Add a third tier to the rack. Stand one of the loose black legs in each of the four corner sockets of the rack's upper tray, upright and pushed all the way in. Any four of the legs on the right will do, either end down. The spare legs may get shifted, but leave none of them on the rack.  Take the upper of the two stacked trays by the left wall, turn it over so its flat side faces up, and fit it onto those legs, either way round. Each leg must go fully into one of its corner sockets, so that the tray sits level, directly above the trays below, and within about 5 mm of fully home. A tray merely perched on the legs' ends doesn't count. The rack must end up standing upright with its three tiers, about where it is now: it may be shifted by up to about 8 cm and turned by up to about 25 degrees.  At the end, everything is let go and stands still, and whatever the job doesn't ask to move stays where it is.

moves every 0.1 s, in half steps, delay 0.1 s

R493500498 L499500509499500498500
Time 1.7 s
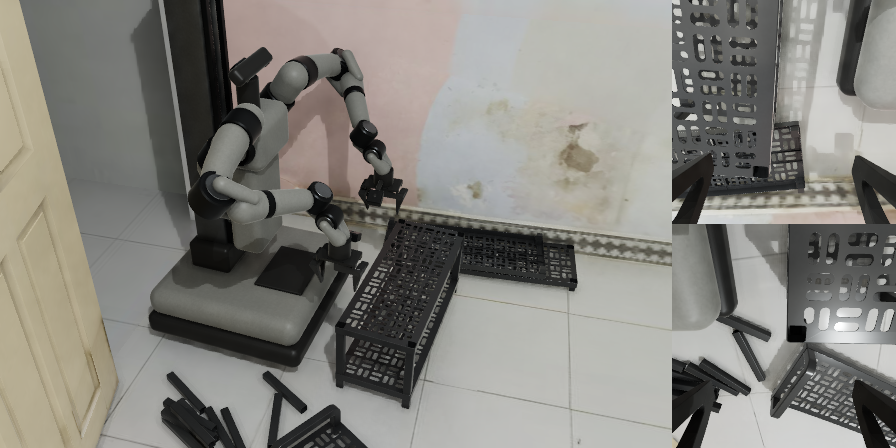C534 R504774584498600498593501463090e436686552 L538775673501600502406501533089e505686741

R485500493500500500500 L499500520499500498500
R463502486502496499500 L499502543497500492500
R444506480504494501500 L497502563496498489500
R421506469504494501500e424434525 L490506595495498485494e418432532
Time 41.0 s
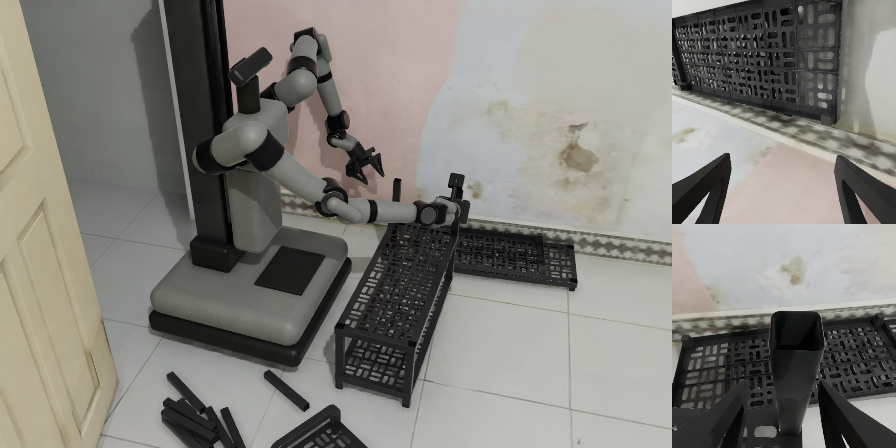C534 R594776683529542586595501467045e497727614 L537791746556581483422558524066e482673750

R474474422497500497500
R461478405493498498500
R440494392487490500500
R424508389485486501500
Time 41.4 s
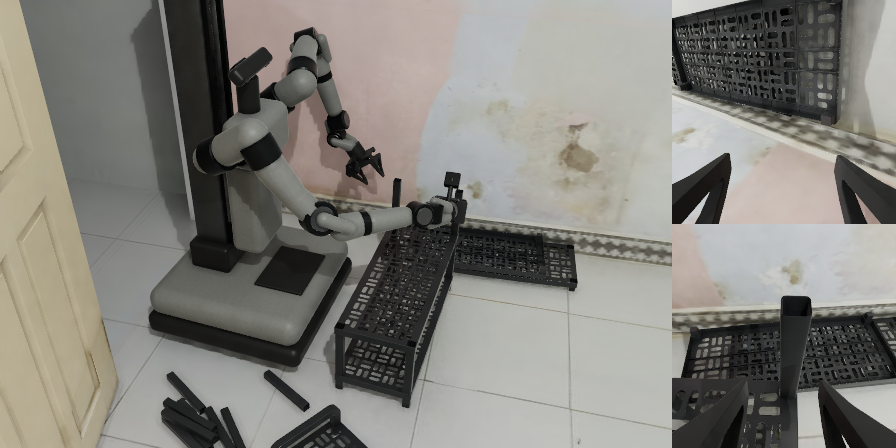C534 R588769670529542586595497469045e490732597 L537791746556581483422558524066e482673750

R416520390484482502500
R414522393483482500500
R413518395483482500500
R414510399485480499500
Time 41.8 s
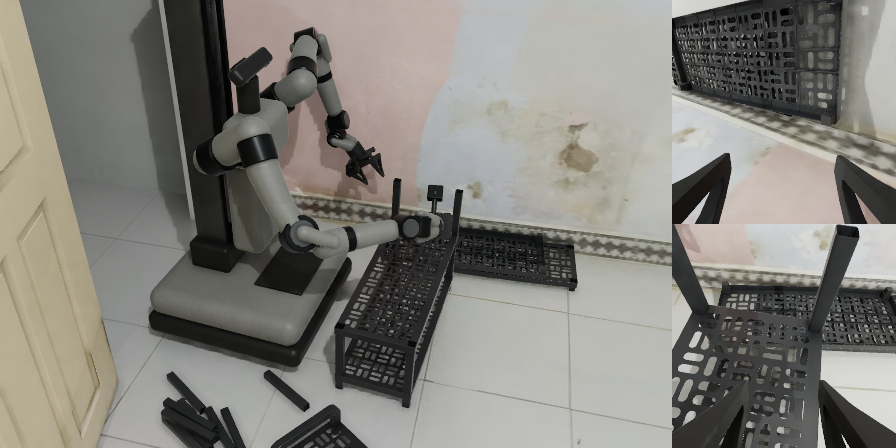C534 R572771650519551584598494482045e479730578 L537791746556581483422558524066e482673750

R414512397485480499500
R414512397485482499500
R412514398485482499500
R413512400485482499500
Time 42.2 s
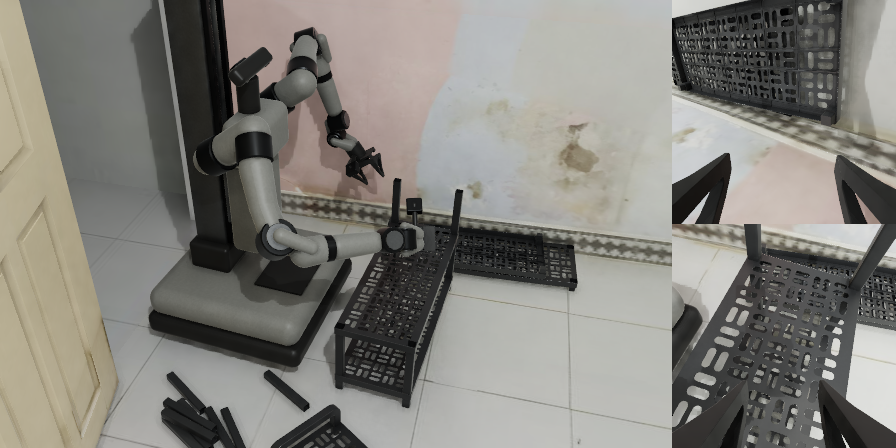C534 R556772631508559581600491497045e466724564 L537791746556581483422558524066e482673750

R413512400485480499500
R411512400485480499500
R411514400485482499500
R411518400485482499500
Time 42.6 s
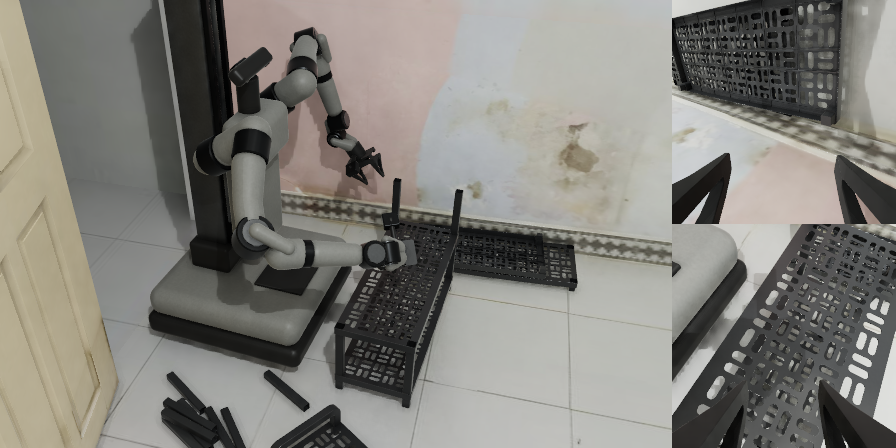C534 R539774612498566575599489512045e455715556 L537791746556581483422558524066e482673750

R410524403483480500500
R410526405483480500500
R409528407483480500500
R409532407483480500500
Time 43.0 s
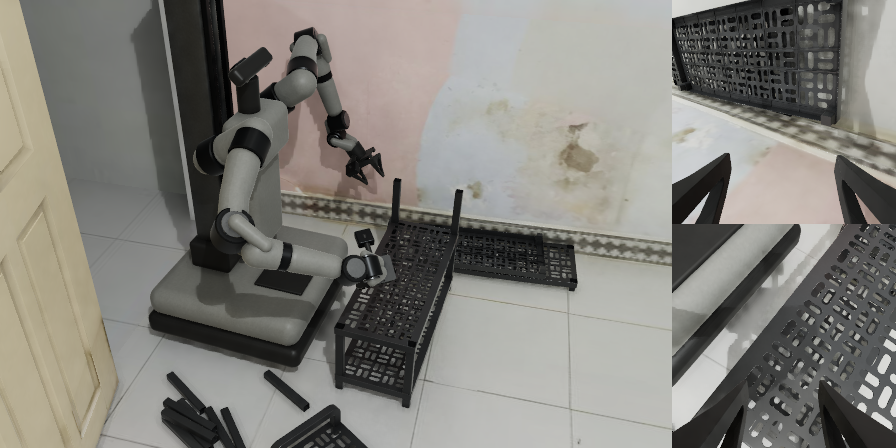C534 R521777594489574566595489528045e445708551 L537791746556581483422558524066e482673750

R407542408483480500500
R406550411483480500500
R407560421483480500500
R409566431484480497500
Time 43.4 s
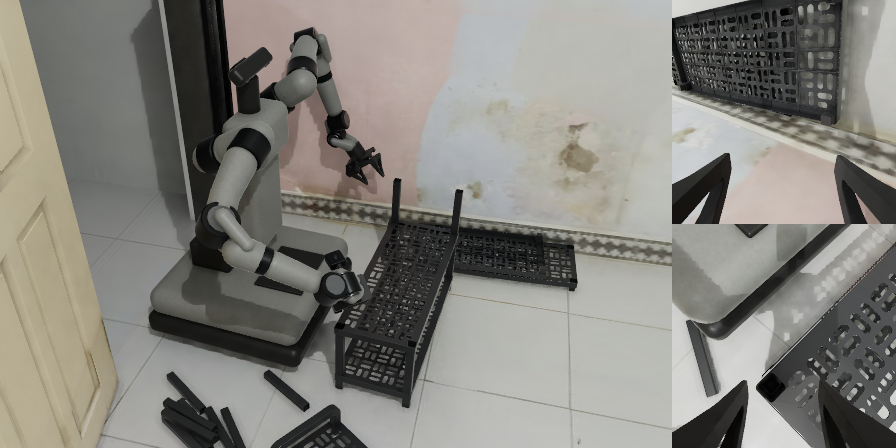C534 R504785577480581555589492544045e438704550 L537791746556581483422558524066e482673750

R415580448486482497500
R419592457485482499500
R421600469487482500500
R425602476489482498500
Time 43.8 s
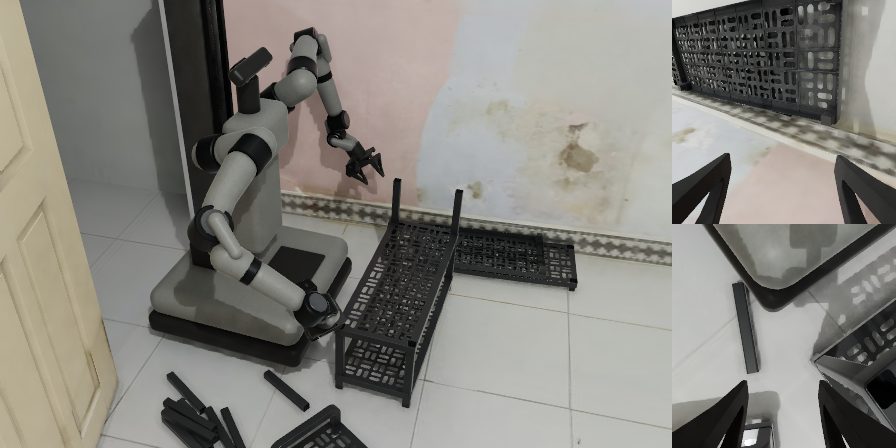C534 R487801566475587541582496558045e434707550 L537791746556581483422558524066e482673750

R434604483491486499500
R440604494494488500500
R457598505496492499500
R471588515
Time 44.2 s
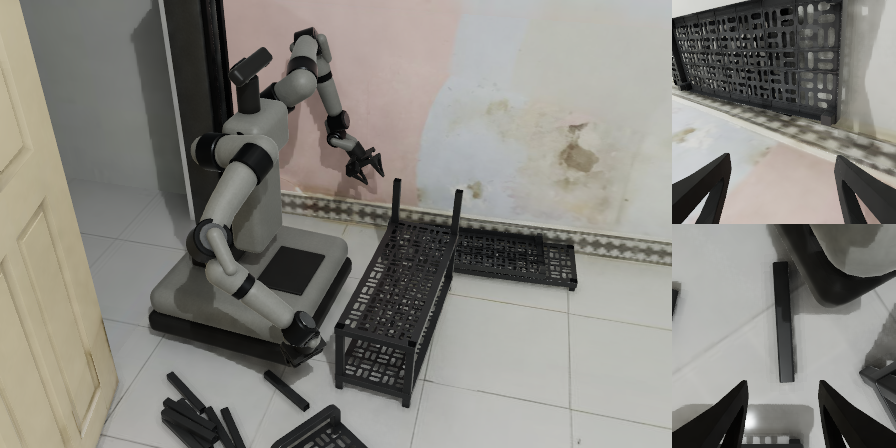C534 R475821561472591531575501566045e432717552 L537791746556581483422558524066e482673750

R487570517
R493558515
R498538513
R499524509
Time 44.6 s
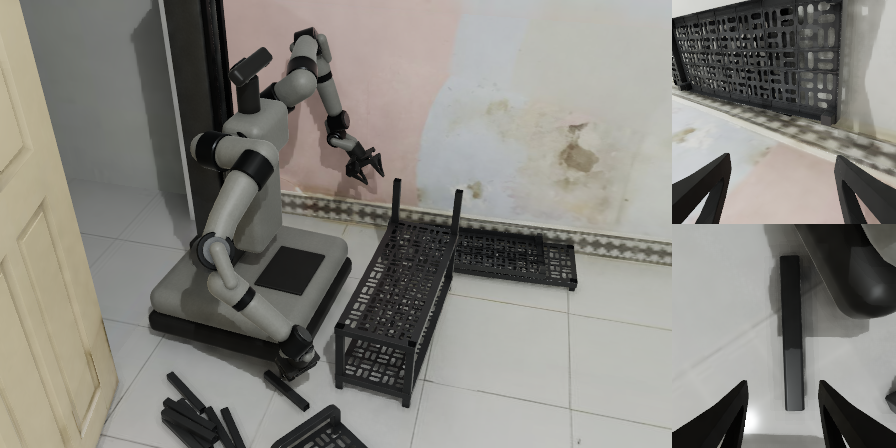C534 R472834563471591530574501567045e433726555 L537791746556581483422558524066e482673750

R499510504
R500504500
R499502503
hold
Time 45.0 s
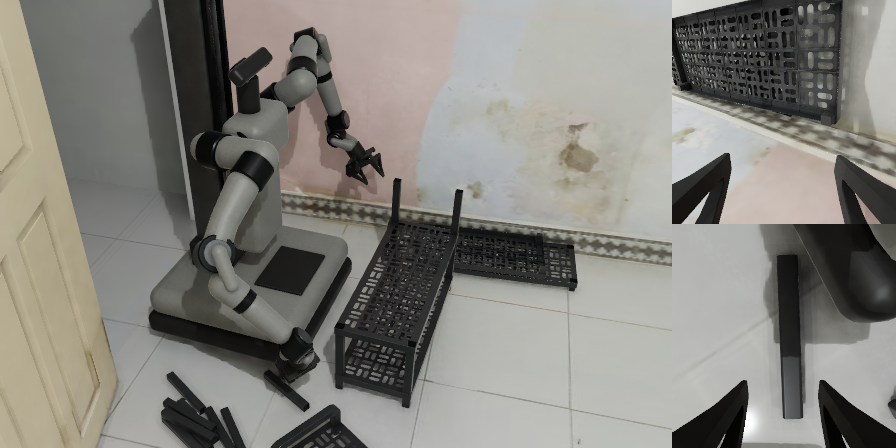C534 R472836564472591531574501567045e433728556 L537791746556581483422558524066e482673750

hold
hold
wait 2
R501510502
R499518504500498500500
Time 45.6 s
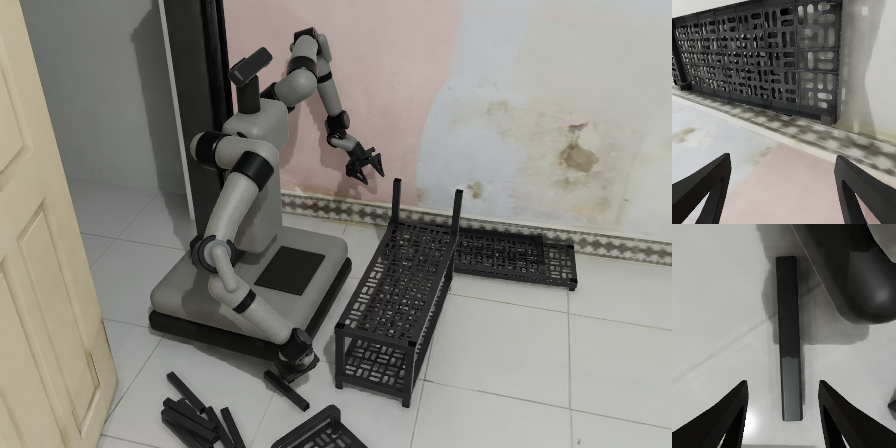C534 R471836564472591531575500567045e433729556 L537791746556581483422558524066e482673750

R498538513
R497554520503496501500
R496558525503496501500
R499554528504496499500
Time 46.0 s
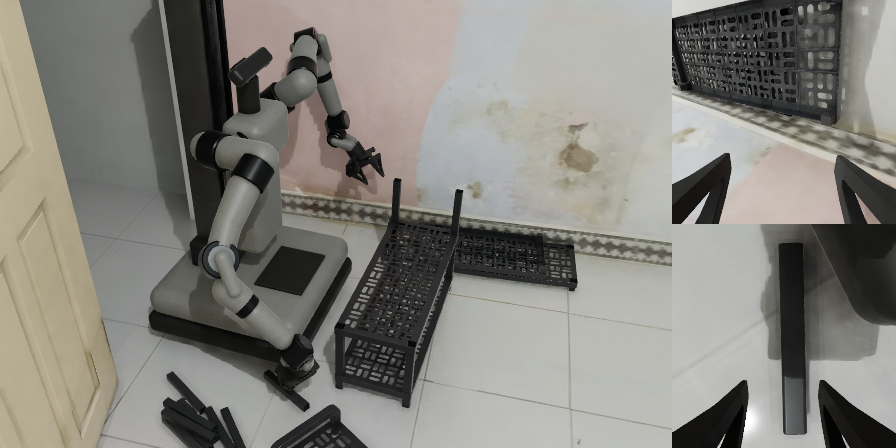C534 R471844565471591529573501568045e435735559 L537791746556581483422558524066e482673750

R502546523
R497542516
R495538517
R495538517
